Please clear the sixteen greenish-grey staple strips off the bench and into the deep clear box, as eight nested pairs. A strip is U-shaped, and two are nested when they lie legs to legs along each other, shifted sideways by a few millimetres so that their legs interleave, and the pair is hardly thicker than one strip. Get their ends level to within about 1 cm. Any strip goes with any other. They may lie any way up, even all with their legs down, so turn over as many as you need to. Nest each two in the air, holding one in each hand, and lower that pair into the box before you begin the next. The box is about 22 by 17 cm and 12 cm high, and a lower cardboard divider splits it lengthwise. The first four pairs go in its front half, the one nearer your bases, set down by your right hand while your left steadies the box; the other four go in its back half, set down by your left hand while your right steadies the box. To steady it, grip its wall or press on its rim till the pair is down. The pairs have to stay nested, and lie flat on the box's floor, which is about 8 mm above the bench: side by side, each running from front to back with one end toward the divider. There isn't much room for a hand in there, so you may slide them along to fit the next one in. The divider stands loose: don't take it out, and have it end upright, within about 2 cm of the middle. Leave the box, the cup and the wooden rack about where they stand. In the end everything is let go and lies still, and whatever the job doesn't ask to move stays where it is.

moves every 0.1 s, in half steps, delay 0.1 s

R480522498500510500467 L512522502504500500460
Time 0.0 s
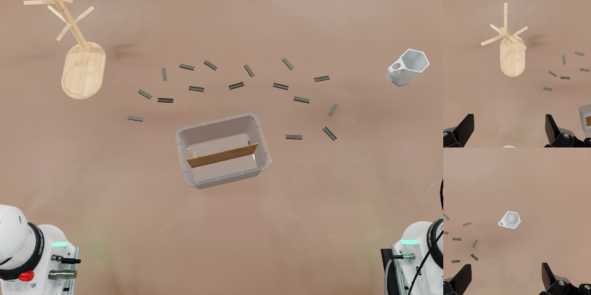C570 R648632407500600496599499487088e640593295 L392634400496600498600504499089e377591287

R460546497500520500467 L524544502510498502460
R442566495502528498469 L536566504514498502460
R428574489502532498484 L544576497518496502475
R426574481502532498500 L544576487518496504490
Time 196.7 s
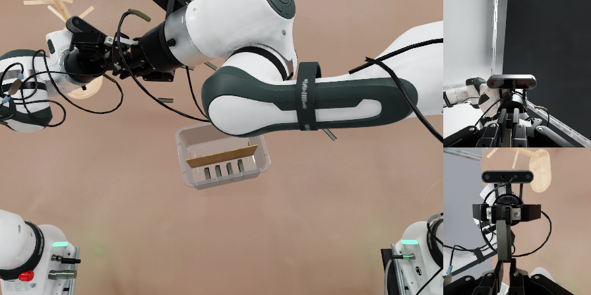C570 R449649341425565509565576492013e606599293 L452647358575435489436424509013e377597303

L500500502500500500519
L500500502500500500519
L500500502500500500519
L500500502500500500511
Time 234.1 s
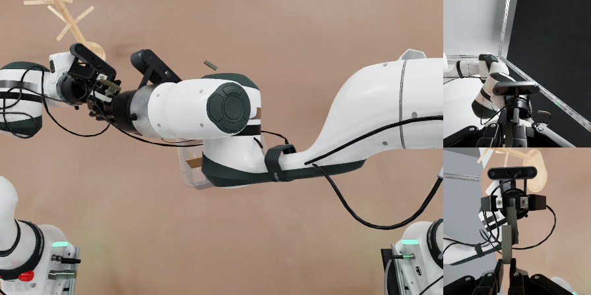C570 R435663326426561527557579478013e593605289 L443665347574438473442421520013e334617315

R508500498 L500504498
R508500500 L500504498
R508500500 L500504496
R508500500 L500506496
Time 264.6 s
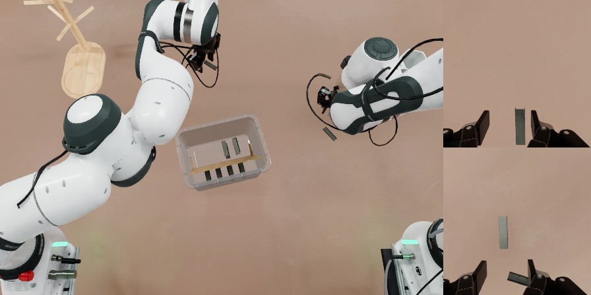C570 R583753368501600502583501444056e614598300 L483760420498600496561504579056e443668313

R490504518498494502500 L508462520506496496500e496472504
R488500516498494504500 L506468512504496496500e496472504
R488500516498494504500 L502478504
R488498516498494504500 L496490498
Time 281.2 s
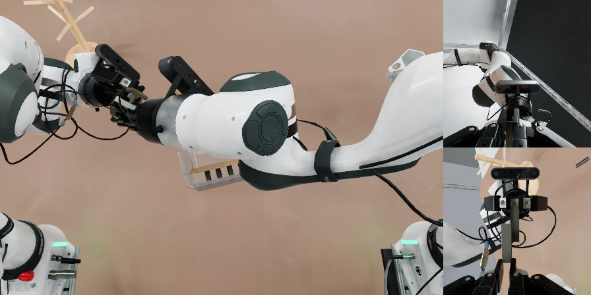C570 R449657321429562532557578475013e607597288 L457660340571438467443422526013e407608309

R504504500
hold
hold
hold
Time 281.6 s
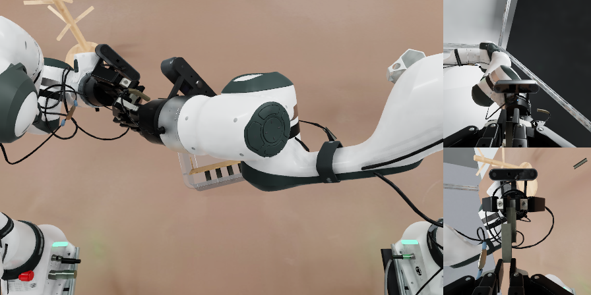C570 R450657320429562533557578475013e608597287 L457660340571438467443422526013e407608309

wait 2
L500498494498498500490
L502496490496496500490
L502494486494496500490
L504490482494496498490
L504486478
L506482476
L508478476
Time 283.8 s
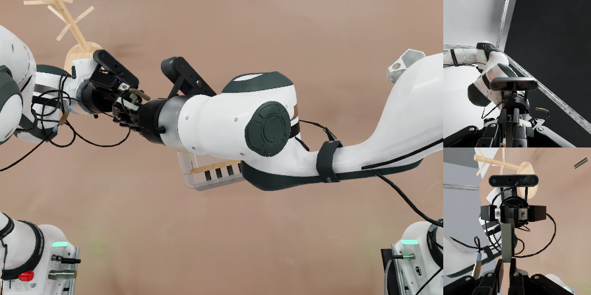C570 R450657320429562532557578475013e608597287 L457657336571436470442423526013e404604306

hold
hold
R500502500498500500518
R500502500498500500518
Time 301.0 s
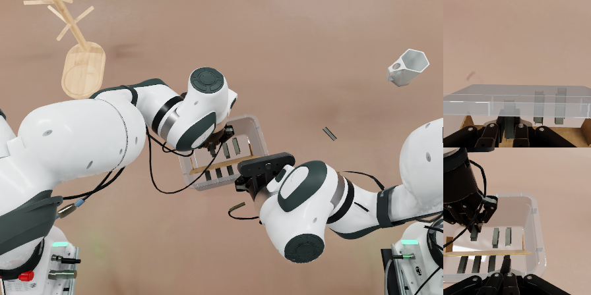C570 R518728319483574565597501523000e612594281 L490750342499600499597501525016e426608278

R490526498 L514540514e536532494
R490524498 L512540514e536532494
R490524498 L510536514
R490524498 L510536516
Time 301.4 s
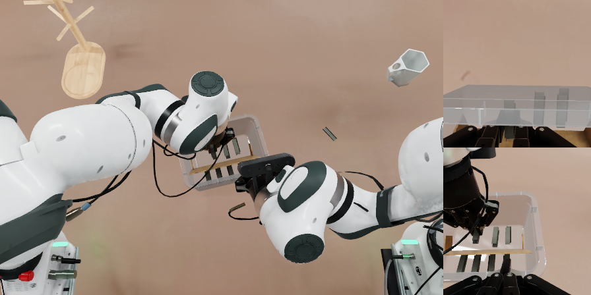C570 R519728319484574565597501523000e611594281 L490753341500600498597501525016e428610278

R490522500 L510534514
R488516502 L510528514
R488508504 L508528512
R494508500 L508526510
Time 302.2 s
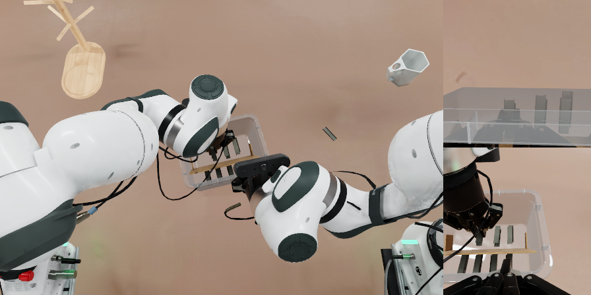C570 R517730319484574565597501523000e609596283 L491756341500600498597501525016e431612277

R506508496 L506520514
R506506496 L506516516
R506506496 L506516516
R506508496 L504516514
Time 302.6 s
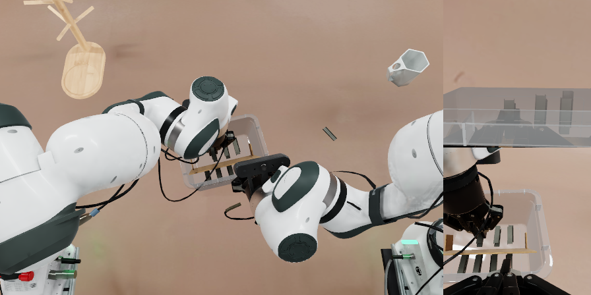C570 R517730319484574565597501523000e609596283 L491757341500600498597500525016e432613276

R506508496 L502512510
R506508496 L502508504
R506506496
R506508496
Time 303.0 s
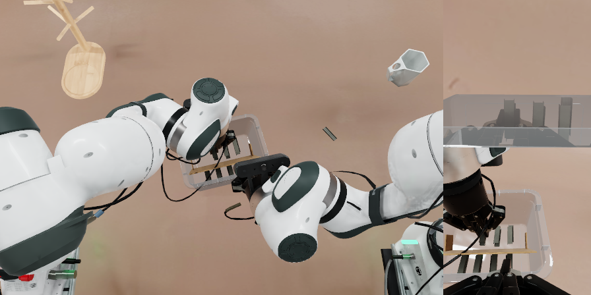C570 R517730319484574565597501523000e609596283 L491759343500600500597500524016e433615276

R506508496
R506508496
R506508496 L498500498500500500514
R506508496
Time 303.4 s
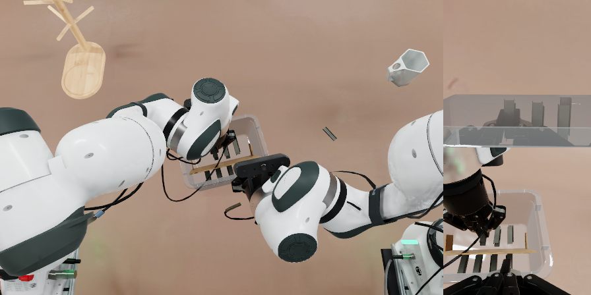C570 R517730319484574565597501523000e609596283 L492759343500600500597500524016e433615275

R506508496
R506506496 L498500498500500500496
R506508496 L498500498500500500489
R506508496 L498500498500500500489
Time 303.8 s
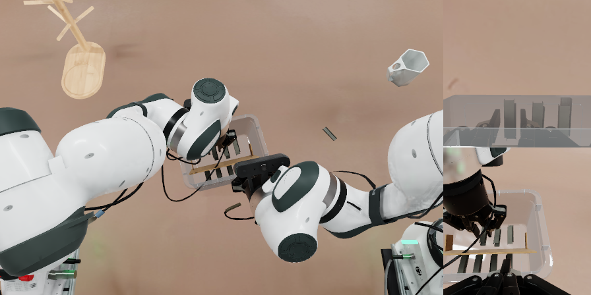C570 R517730319484574565597501523000e609596283 L491759343500600500597500524024e433615275

R506506496
R506506496
R506506496
R506508496
R506508496
R506506496
R506506496
R510474490494496496540 L498454498498500500505
R514442486490494494540 L498406498498500500505
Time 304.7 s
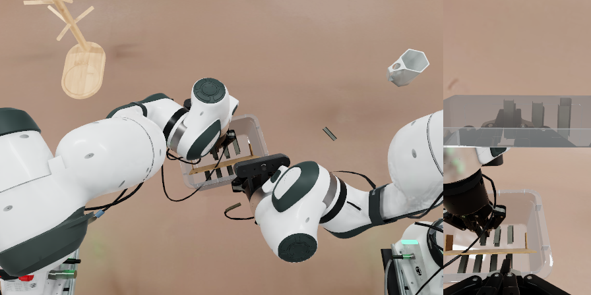C570 R517730319484574565597501523000e609595283 L492759343500600500597500524018e433614275

R530432490486492492540 L498378496498500500505
R546422503486490492540 L494360492
R564416517490490494530 L488360488
R564428519496492496518 L480396486494496502500e432446493
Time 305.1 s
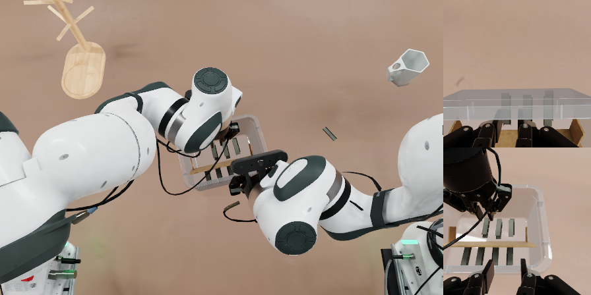C570 R517727317486581557597498526043e613594281 L494746344501600502597498522023e428610273

R572446523496492496506 L478404488496496504533e434452493
R578466525494492496500 L476406492498496506533
R584480529490492494500 L478396494498496506532
R570480529494494496500 L482412494498496506521
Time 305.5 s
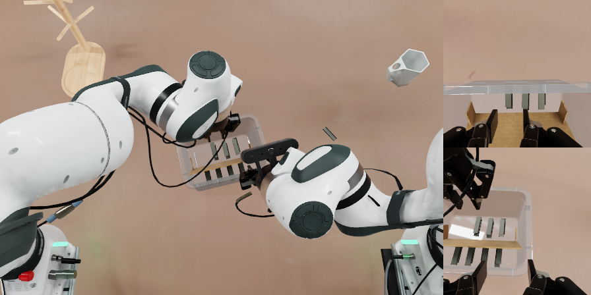C570 R524724320487584553596496529055e620591276 L493733343502600501597498523042e421604271

R570482531494492496500 L476406502496484504509
R572486531492490496500 L470402512496472504500
R574488531490490496500 L466400518498466504500
R580490535490490496500 L452426533498462504500
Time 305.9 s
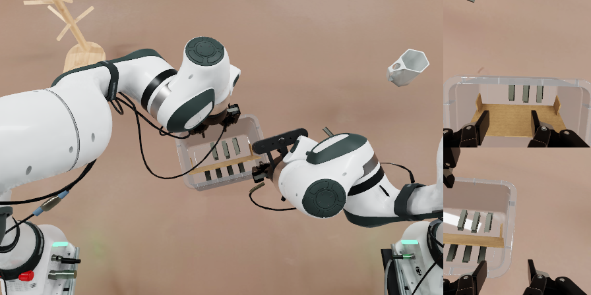C570 R532727323490588547595494532055e623591275 L492723344502600501596498529056e414599272

R581490537490490496500 L437456547496460504500
R580488535490490498500 L425484557496460504500
R578488535490490498500 L415498565498460506500
R578488535490488498500 L413500567498458506500e492496512
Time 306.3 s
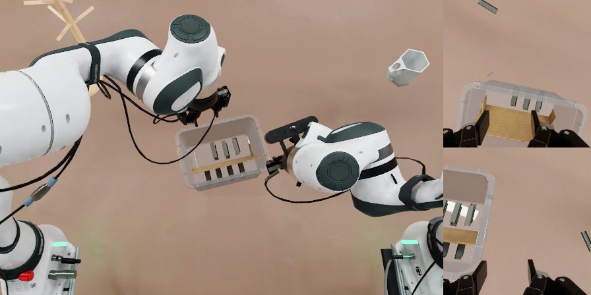C570 R542731328492592539593492536055e625590277 L486717350502600501589498546056e409597274

R576488533490488498500 L417498569498460504500e494498512
R576490533490488500500 L421496571498458502500
R576490533490490500500 L423498569498456502500
R574490531492490502500 L427500569498456502500
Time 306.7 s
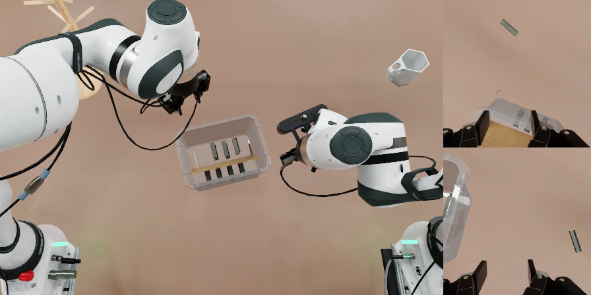C570 R551735333494595531591492541055e627590278 L474718360501600500579499561056e407597276

R572490531490490502500 L425504571498456504500
R570492529490488502500 L425508575498456504500
R566492527490488502500 L425512575500456506500
R564494525490488502500 L425526575500456506500
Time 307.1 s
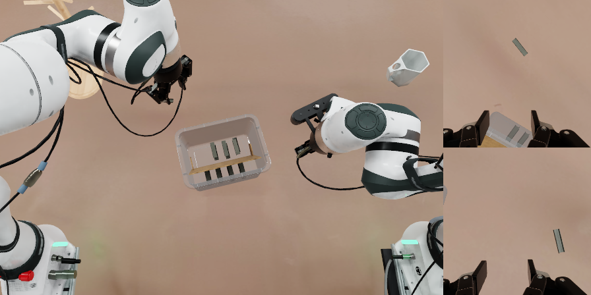C570 R562738339497597524589492546055e628590280 L465718369503600500567498575056e407597278

R560498523488488502500 L427536575500456508500
R556500523488488502500 L433544571500456508500
R556504523488488502500 L443562565502456508500
R558510523486488502500 L455574559502456508500
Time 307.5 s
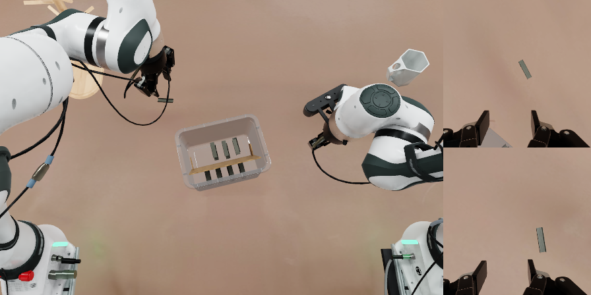C570 R572741344498598517586493550055e630590282 L455723377504600499551499586056e412599281

R556516523486488500500 L463582553502458508500e588562525
R552524523484488500500 L467590548500458508500e590568527
R544532523486488500500 L471594546500458510500
R536532522486488500500 L475590544502460510500
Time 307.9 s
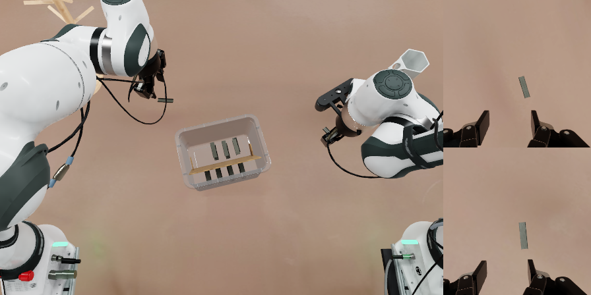C570 R581745347499600509584496555055e629591286 L450734382504600499533500594056e420605284

R520522520490490502500 L483566538502468508500
R508522516492492502500 L490556532500474506500
R500520512496494502500 L498546526500478504500
R496518508496494504500 L500540524500480502500
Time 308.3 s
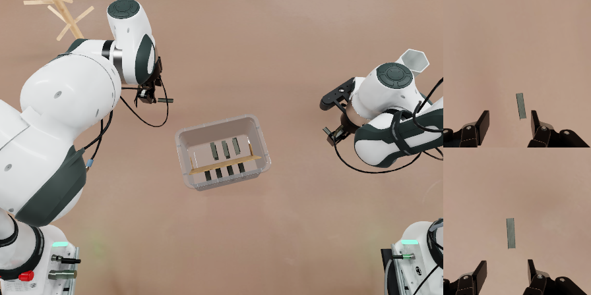C570 R586751349501600503582498558055e625593291 L447745384501600500520500598056e428613287

R494516508498496504500 L500538522500482502500
R492512510498496506500 L500532520500484502500
R490506510500496506500 L500528520500486500500
R488504510502496506500 L502524520500488500500
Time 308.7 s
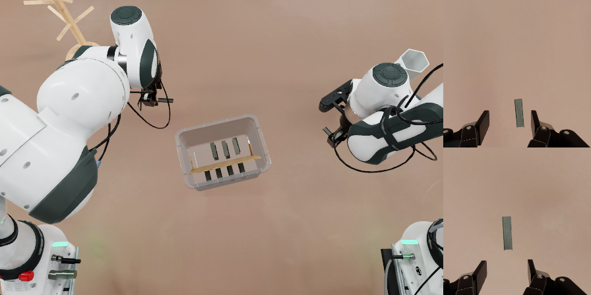C570 R588755349502600500581498559055e621594294 L446751385500600500514500599056e431616289

R488502508502496506500 L502522518498488500500
R488502508502496508500 L502522518498488502500
R488500508502496508500 L502520518498488502500
R490496510502498508500 L504516518500490502500
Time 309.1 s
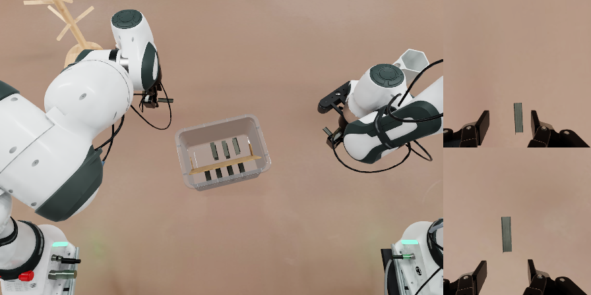C570 R588757349503600499580499560055e618596296 L446754385500600500511500599056e432617290

R490492512502498506500 L504510518500492500500
R492488512504498508500 L504506518500492500500
R492486510504498508500 L504504516500494500500
R492486510504498508500 L504502516498494500500
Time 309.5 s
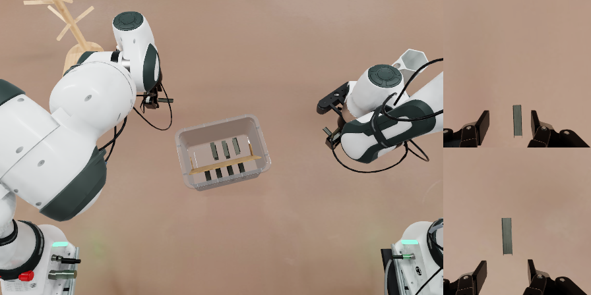C570 R587758349503600498580499560055e617596297 L446755385500600500510500599056e433619290

R492484508504498508500 L504502516498494500500
R494486506502498506500 L504502514
R496486504 L502502508
R496488500
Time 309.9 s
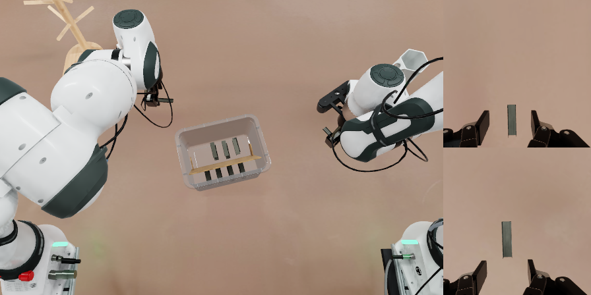C570 R587758351501600499580500560055e617596298 L446755387500600501508499600056e433619291

R496488498 L500502496
R496488496 L500500494
R498490496 L500498496
R500492494 L500496496
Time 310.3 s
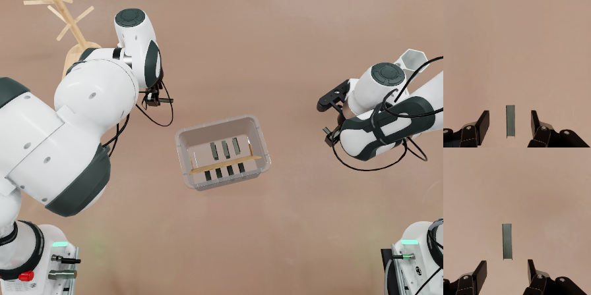C570 R586757351500600500580500561055e618596297 L447756388500600500507500600056e434620292

R502496492 L500496498
R504498490
R506500490
R504500494
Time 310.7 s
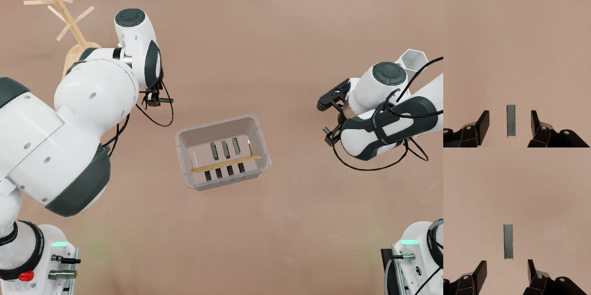C570 R586756351499600500580500561055e619596297 L447756387500600499507501600056e434620292

hold
hold
hold
hold
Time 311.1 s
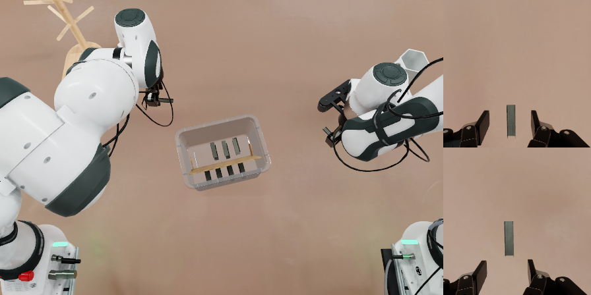C570 R586756350500600500580501561055e619595296 L446756387500600499507501600056e434620292

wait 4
R500504502 L494504498
R500508504 L488510498
R500508504 L488512498
R502510504 L484516498
R502514504 L480520498
R502516504 L478522500
R502520504 L482526502
R502524504 L488528502
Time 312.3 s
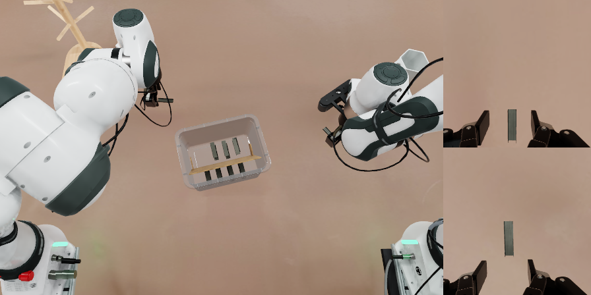C570 R586756350499600499580501560055e619595296 L445756387500600499506501600056e434620292

R500528504 L492530502
R500530504 L492530504
R500530504 L492526506
R502530506 L492526508
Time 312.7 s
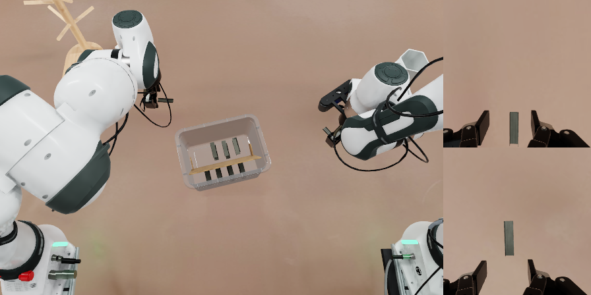C570 R586757350499600499580502560055e619596296 L445757386500600498506502600056e434620293

R502530508 L492522510
R500528508 L492522510
R500526506 L492520510506504500500
R500522506 L492520510506504500500
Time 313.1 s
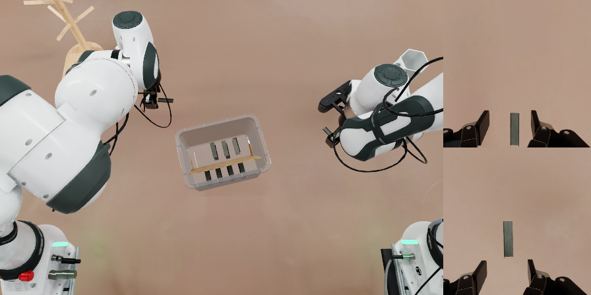C570 R587758350499600500580501560055e618596298 L445758386500600498506502600056e434621293

R498512506 L492518508
R498504508 L492514506
R496498506 L496506504
R498494502
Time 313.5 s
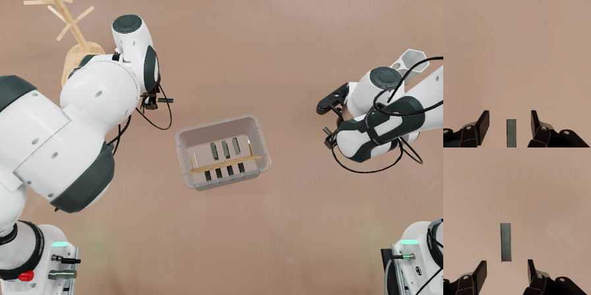C570 R587761351500600500580500561055e615598300 L443761387500600500508500600056e435622294

R500494498 L502496500
R500494496 L504496500
R502496496 L504496498
R502496496 L504496498
R502496496 L504496498
R500496494 L504496498
R500496494 L504496498
R500496494 L504496498
R500496494 L504496498
R500496496 L504496498
R500494496 L504496498
R500494496 L504496498
R500494498 L502496498
R500494498 L502496498
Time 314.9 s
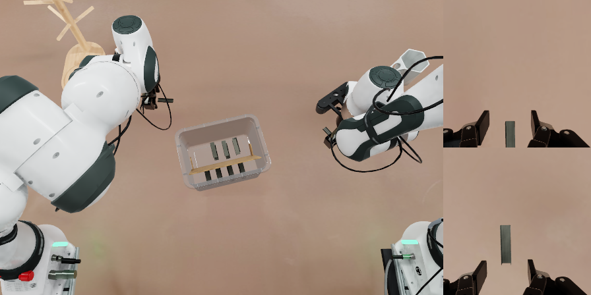C570 R587761351500600499580500561055e615598300 L443761388500600500508500600056e435622294

R500496498
R502496498
hold
hold
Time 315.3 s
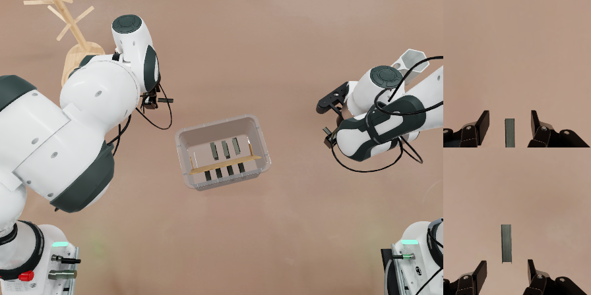C570 R586760351500600500580501561055e615598300 L444760388500600500508500600056e435622294

hold
hold
hold
R500502502500500500460 L498502498498498500460
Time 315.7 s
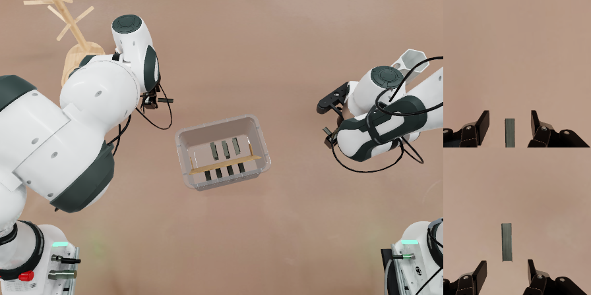C570 R587760351499600500580501561055e616597299 L444760388500600500508500600056e435622294

R500502502500500500460 L498502498498498500460
R500502502500500500460 L498502498498498500460
R500502502500500500461 L498502498498498500460
R500502502500500500476 L498502498498498500474
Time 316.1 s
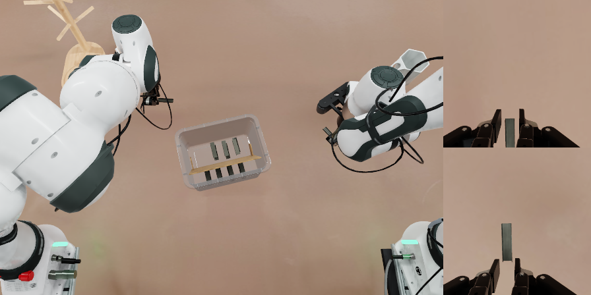C570 R587760351499600500580501561018e616597299 L444760388500600500508500600021e435622294

R500502502500500500486 L498502498498498500484
R500502502500500500486 L498500500500498500487
R500502502500500500486 L498500500500498500487
L498500500500500500487
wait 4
R492466500502504502490 L500472498498506492490
R486428498502506506490 L500442498496512484490
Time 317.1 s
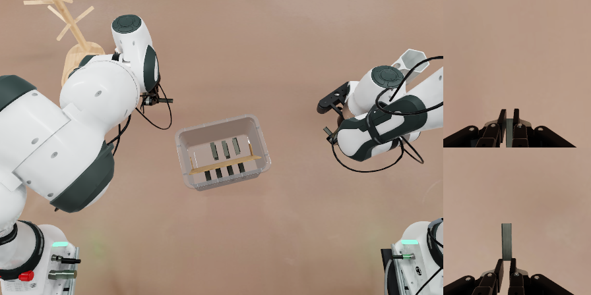C570 R587760351499600500580501560013e617597299 L444760387500600500508500600013e434621294

R462402493502510510490 L502422494496522470490
R442384487504514514490 L506410488497530460490
R426392479504516516490 L506414482497532456490
R420412473504516514490 L508420476497530454490
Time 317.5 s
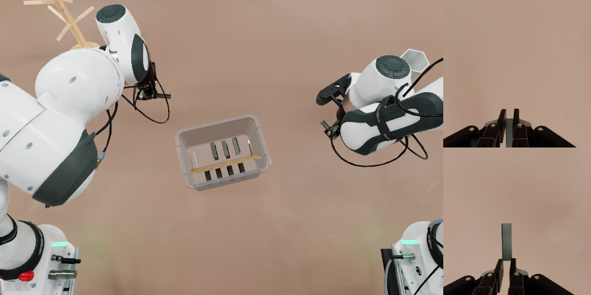C570 R581749352494600500582505558013e622594293 L443752388511599498516500599013e428615294

R432438469502514510490 L510436478499526462490
R430454469500516510490 L512442478500526464490
R424460471500516510490 L514444480502526464490
R428464477500516510490 L516452482504524468490
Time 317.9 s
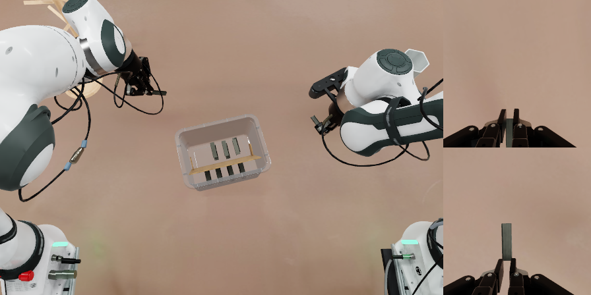C570 R570739349488599502584509553013e628591285 L443743385528596494527498596013e416606296

R420460479500516512490 L514448482506524466490
R414454481500518512490 L514444482506524464490
R420458485500516512490 L512448484506522466490e444472495
R416454483500516512490 L510444482508522464490
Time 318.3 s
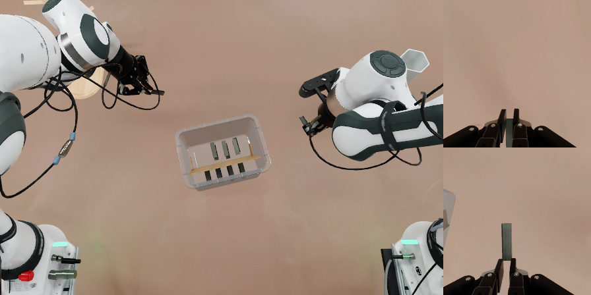C570 R560735347483598503586514549013e628591283 L444737382542590491537492593013e408602296

R412454483498516514490 L508442482511522462490
R420458483498516512490 L506446484510520466490
R416456483498516512490 L506444484510520466490
R412454481498516512490 L504440484512520464490
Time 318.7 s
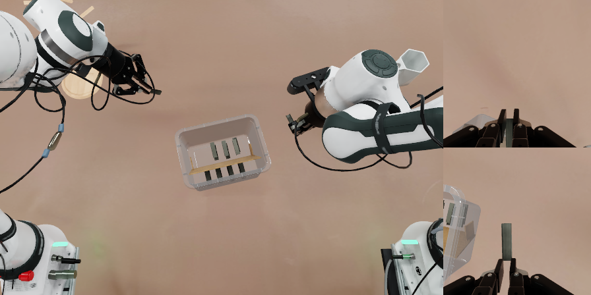C570 R549729345477597504588519544013e628590281 L444730379555583489543483589013e401598295

R420458483498516512490 L504444486512518466490
R416456481498516512490 L504442486514518464490
R412456481498518514490 L504440484514518464490
R420460483498516512490 L504446486514516466490
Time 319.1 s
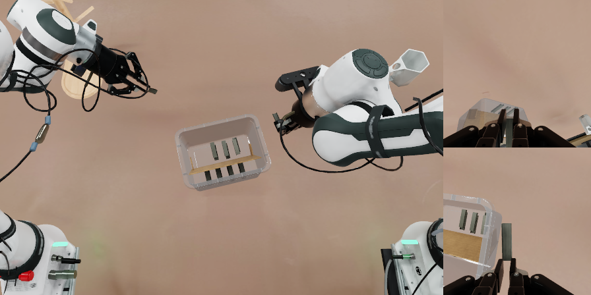C570 R538724343472596505589524540013e627590280 L445723376567573487547472584013e394596295

R414460485498516514490 L502444486516516466490
R410460485496516514490 L500442486518516464490
R416464487496516512490 L500448488516514468490
R410466487496516512490 L500446488516514466490
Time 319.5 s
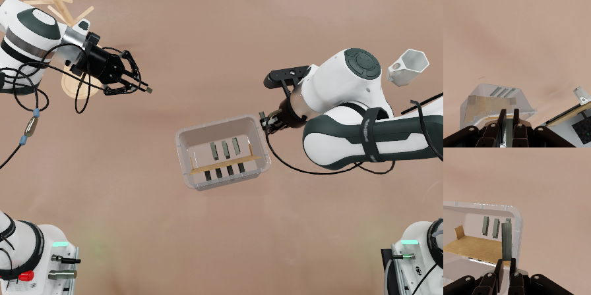C570 R527717340466594506589530535013e626590279 L445716373577562485548460578013e389595294

R406466487496518512490 L500444486518512464490
R412474489496516512490 L500450488518512466490
R406476489496516512490 L498448486518510466490
R400478491496516512490 L498446486518510464490
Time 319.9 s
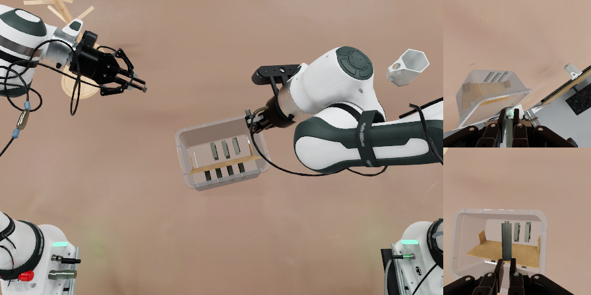C570 R517710338460592507588536530013e626590278 L446709371585549483545448572013e386594294

R406484493496516512490 L498450488518508468490
R400482491494516512490 L498448488520508466490
R396480491494516514490 L498446486520506464490
R404482493494516512490 L498452486518506468490
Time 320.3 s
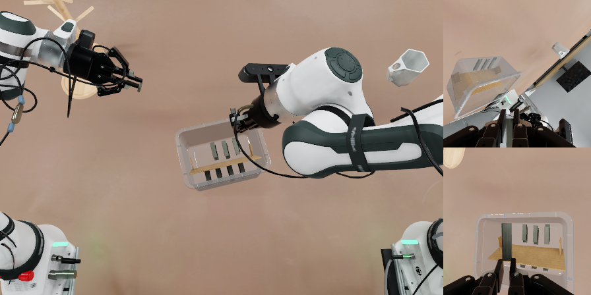C570 R507705336455589508587541525013e623591279 L446702368592536482538436566013e384594294

R398480491494516512490 L496452486518504466490
R394478491494516514490 L496450486520504464490
R402482491494514512490 L498456488518502468490
R398482491494514512490 L496458486520502468490
